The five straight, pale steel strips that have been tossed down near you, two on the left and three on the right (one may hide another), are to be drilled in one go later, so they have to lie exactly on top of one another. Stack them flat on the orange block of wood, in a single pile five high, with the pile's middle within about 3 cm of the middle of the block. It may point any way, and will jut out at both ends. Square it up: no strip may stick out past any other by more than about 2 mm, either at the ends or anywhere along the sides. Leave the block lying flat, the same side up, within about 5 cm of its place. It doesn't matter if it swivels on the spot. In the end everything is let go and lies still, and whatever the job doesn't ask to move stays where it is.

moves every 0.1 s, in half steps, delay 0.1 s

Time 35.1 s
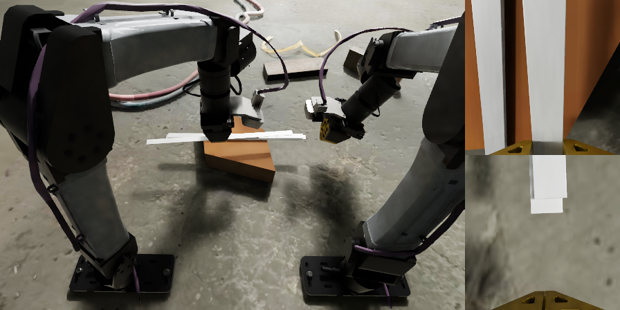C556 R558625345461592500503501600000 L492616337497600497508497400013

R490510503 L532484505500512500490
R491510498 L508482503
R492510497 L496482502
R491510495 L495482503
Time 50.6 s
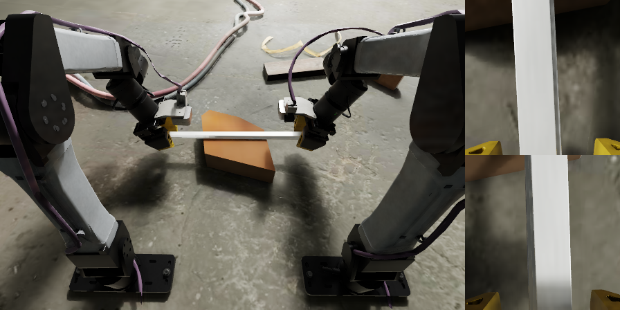C556 R542626347461592501503500600035 L459628346538592495498496400035

R496496499503502502476 L506498502501500498476
R496496499500500503487 L504498498500500497487
R496496499499500502487 L504498498498500499487
R496496499499500502487 L504498498497500498487
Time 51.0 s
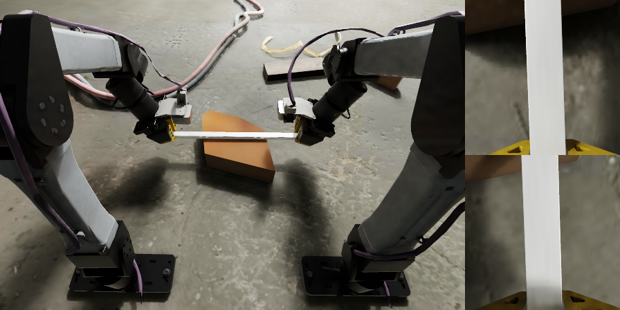C556 R542626347461592502503499600014 L459628346538592497498497400014

R496496499499500502529 L504498498497500498529
R496496499499500502529 L504498498498500499529
R496496499499500502522 L504500498498500499523
hold
R503496502
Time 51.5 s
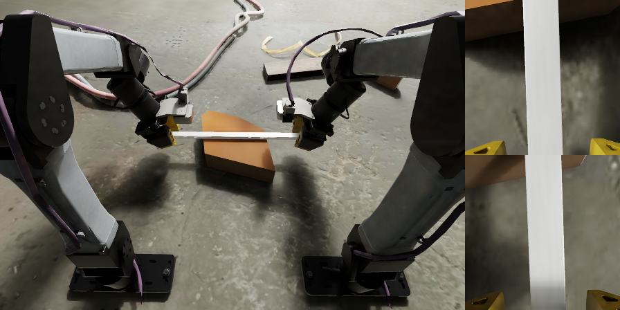C556 R541626346460592501504500600041 L460628346539592496499497400042

R503498502
R506488505 L494492501
R509478505 L492482501
R522454504503500500512 L476456504500500500511
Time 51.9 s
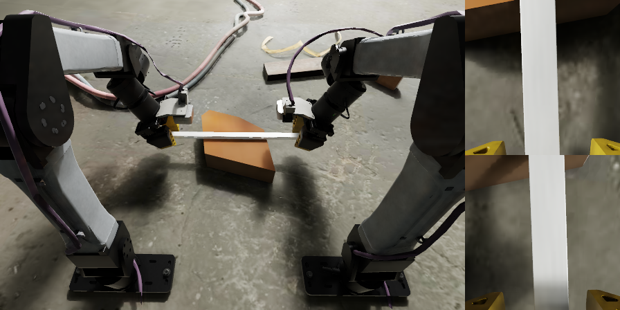C556 R541625346460592501504500600041 L461627345539592496499496400042

R536436500502498501512 L462434506503500500511
R559424496500498500535 L439416506503502500535
R574420490497498500530 L424412496502502501530
R565438482496496499528 L435428489500506500527
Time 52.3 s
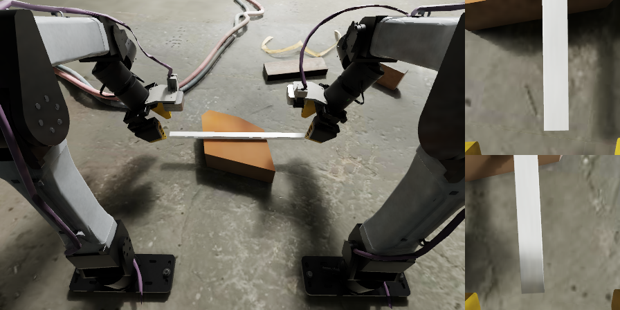C556 R547614349460591505506497600074 L455618348540592498501497400074

R548456477493494499513 L449448481497508500513
R524482476493492499507 L474474477494508501507
R510494480493492499500 L486488482494508501500
R504504485494492501500 L491498488497506500500
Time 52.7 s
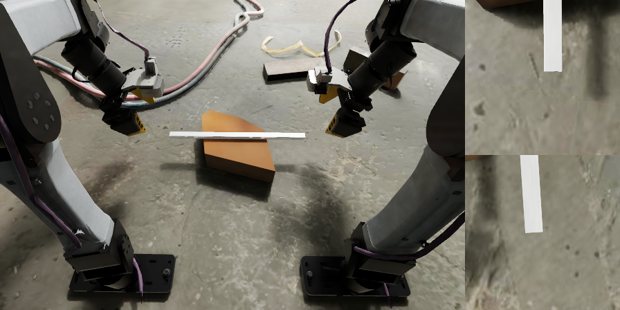C556 R555606348459591504506498600093 L448610348540592498501497400093

R505504494 L491498495
R505504497 L490500500
R506504499 L492500501
R506506499 L492500501
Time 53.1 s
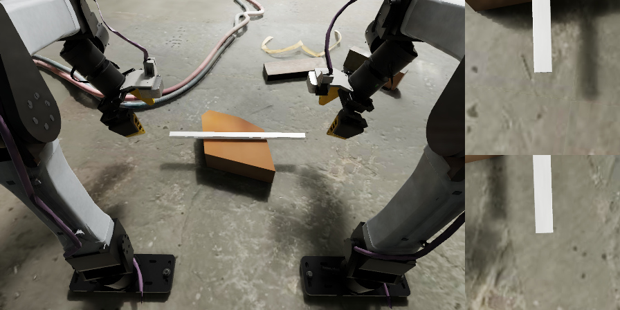C556 R554606346459591502503499600094 L447609346541591496499496400093

R504506501 L494502501
R503506500 L497502500
R502506501
R500506500
